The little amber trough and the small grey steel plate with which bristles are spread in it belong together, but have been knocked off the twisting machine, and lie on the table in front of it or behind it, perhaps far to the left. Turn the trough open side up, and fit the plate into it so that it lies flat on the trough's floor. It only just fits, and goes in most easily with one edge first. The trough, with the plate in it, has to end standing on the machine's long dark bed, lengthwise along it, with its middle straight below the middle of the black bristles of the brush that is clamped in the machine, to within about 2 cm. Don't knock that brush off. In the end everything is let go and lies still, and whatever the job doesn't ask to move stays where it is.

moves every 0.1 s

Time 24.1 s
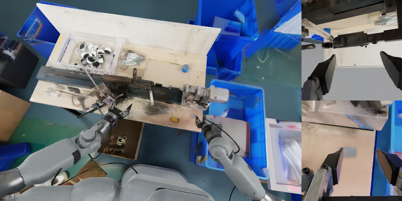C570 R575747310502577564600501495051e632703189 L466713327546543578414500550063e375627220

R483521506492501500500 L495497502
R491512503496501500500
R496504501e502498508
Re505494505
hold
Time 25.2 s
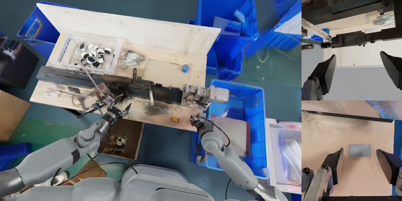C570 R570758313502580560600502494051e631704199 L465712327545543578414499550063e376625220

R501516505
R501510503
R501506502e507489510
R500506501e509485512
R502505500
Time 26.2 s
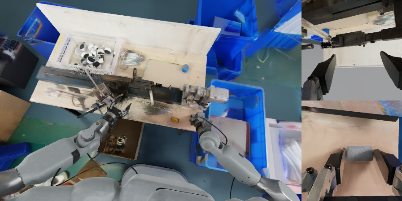C570 R571762315503579561600501494044e636697205 L465712327545543578414499550063e376625220

R500507495498500500490
R499508495498500500490
R499508495498500500490
R499508495498500500490
R499508494498499500495
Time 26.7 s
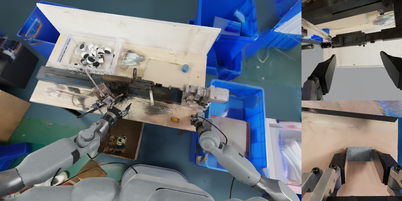C570 R571762315504579561600501493038e636697205 L465712327545543578414499550063e376625220

R499508494498499500495
R499508495498500500495
R499508495498500500505
R499508494
R499508494
R499508494
R497497494
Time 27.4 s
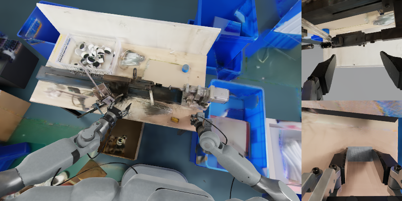C570 R571762315504579561600501493038e636697206 L465712327545543578414499550063e376625220

R495487493497499501500
R481470494493496502500
R472454498491495502500e498492538
R463447506488494502500e491489561
R465450508484492499500
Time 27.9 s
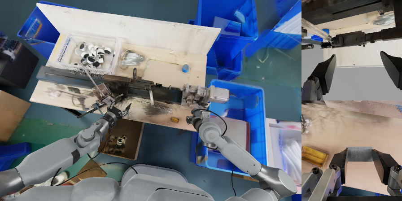C570 R558747310496591541600504500038e633692223 L465712327545543578414499550063e376625220

R470462512485495498500
R478475512487498497500
R479494500487509495500e487429561
R472507490488519496500e475443556
R475522482494520497500
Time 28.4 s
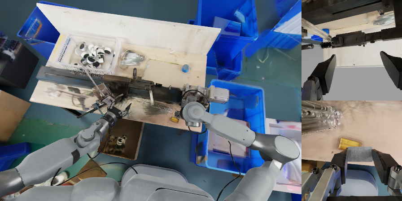C570 R542741308501598518599502485038e625669254 L465712327545543578414499550063e376625220

R483531482500521498500
R487532479500515499500
R489527481500510499500e490497511
R496514491500506499500e495490508
R501503497
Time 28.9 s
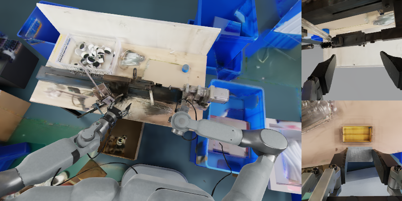C570 R536753302507598517593500463038e620671259 L465712327545543578414499550063e376625220

hold
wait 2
R500505505502500506500
R499510511505499513500
R504511509505500513500
R505509506503500511500
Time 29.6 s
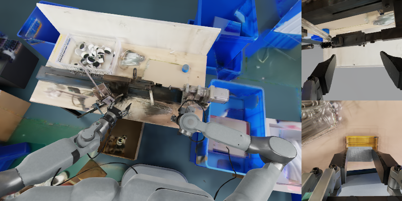C570 R537756306491597524592517464038e627672251 L465712327545543578414499550063e376625220

R503507505502500507500
R504506505
R503505505
R505505505
R504503503
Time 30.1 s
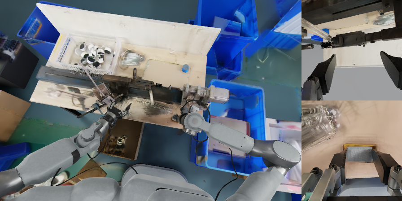C570 R538758309487596525591522464038e629673248 L465712327545543578414499550063e376625220

R504504501498500495500
R505504501496499491500
R500503503495499488500
R499504504495500484500
R496502503498500491500
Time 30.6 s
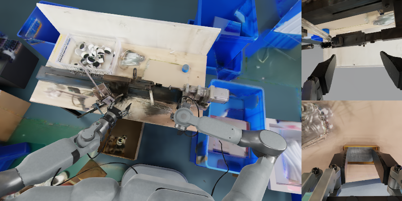C570 R539760309505598518593501464038e620673259 L465712327545543578414499550063e376625220

R498501502e494493508
R503501501e500494502
R502500501
hold
hold
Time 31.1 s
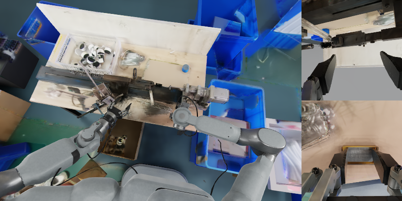C570 R539760309506598518593501464038e619671260 L465712327545543578414499550063e376625220

R501500501500500500514
hold
R500500500500500500496
hold
hold
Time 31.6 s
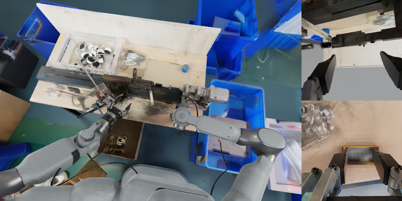C570 R539760309506598518593500464038e619671260 L465712327545543578414499550063e376625220

hold
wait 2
R500496500
R500493500
R499487499
R499483499e500483504
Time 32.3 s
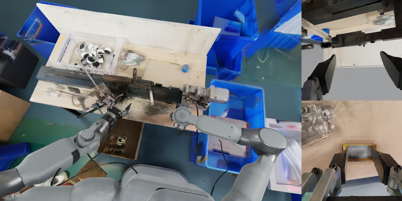C570 R539757309506598517593500464037e619670260 L465712327545543578414499550063e376625220

R497483495e500481504
R498486492
R498494492
R499498497
hold
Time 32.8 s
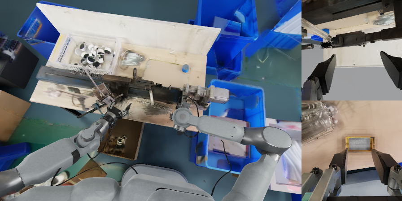C570 R538753307506598518593501464037e619665261 L465712327545543578414499550063e376625220

hold
R501499500504497499500
R501499500508495498500
R501500497515490497500
R501500496520486497500e511487492
R500502489521484498540e515488488
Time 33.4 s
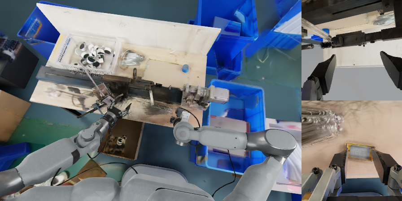C570 R539752309505589545598504479043e623663258 L465712327545543578414499550063e376625220

R502501491523483499540
R502504488523483500528
R502507485521484500510
R502510483520485500500
R504510486520485501500
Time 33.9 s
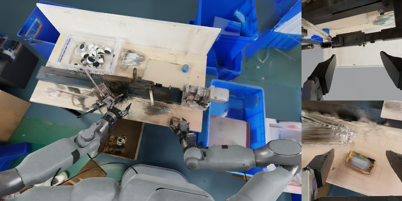C570 R538749307485559580599507513077e632665247 L465712327545543578414499550063e376625220

R506514486518486500500e518517467
R509514490517488499500e515518468
R507513491513491500500
R508511494509493500500
R504507497504496500500
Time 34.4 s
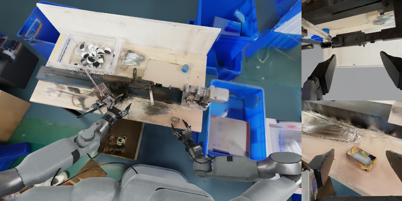C570 R540752303469536588594502533077e638671236 L465712327545543578414499550063e376625220

R505506499
R500502499
hold
hold
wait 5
R498505506
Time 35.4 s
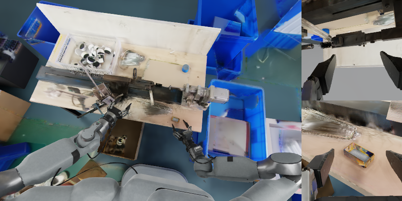C570 R540754303469537588594502533077e638672235 L465712327545543578414499550063e376625220

R496511511
R496512514
R497512513e497513499
R497510512e498514495
R499510511
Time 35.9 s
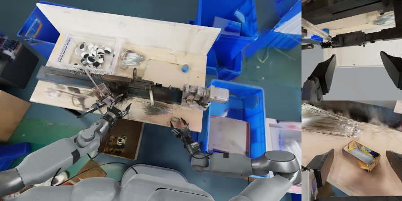C570 R538760309469537588594502533077e635676237 L465712327545543578414499550063e376625220

R499506507500500500472
R500501503500500500472
R500500502500500500480
R500499501500500500494
R500499501500500500494
R500499501500500500494
R500499501500500500504
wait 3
R500489502
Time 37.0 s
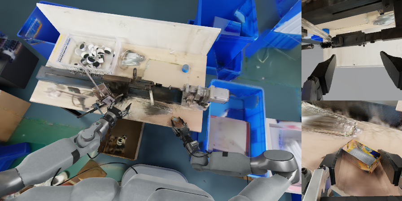C570 R538760310468537587594501533055e635676238 L465712327545543578414499550063e376625220

R501479503499500499500
R494469518499498497500
R486464532498496496500e504480503
R475464546501494497500e495489513
R468469552503494499500
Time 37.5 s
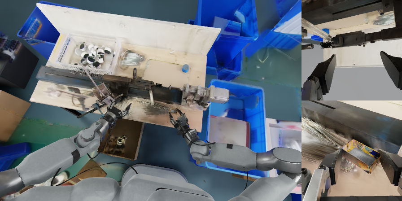C570 R531747323465542584592498540055e635669241 L465712327545543578414499550063e376625220

R466475554504494500500
R466476554505494502500
R470495548503495503500e480515521
R474512543501496503500e478525518
R482522530
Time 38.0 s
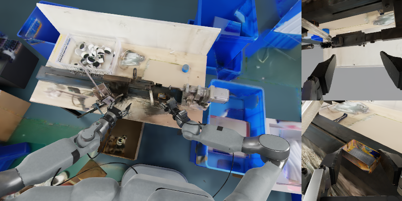C570 R514744346455536581587500549055e625673253 L465712327545543578414499550063e376625220

R486518521499500502500
R488513517
R492510518
R495507514
R497507509
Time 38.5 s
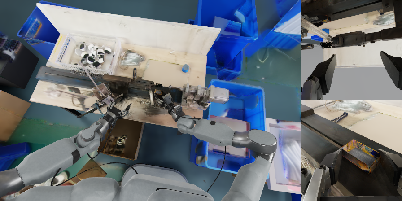C570 R509749354454536581587501549055e618678259 L465712327545543578414499550063e376625220

R498507506
R497506504
R499504502500500500514e499507498
R499503500500500500513e500506497
R501502500500500500510
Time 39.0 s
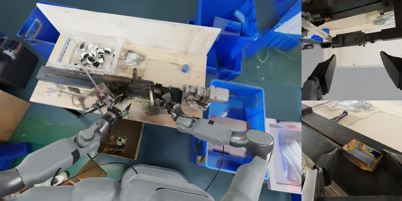C570 R508750355454536581587502549066e617680259 L465712327545543578414499550063e376625220

R501502500
hold
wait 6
R502496497
R504493493
R509489483
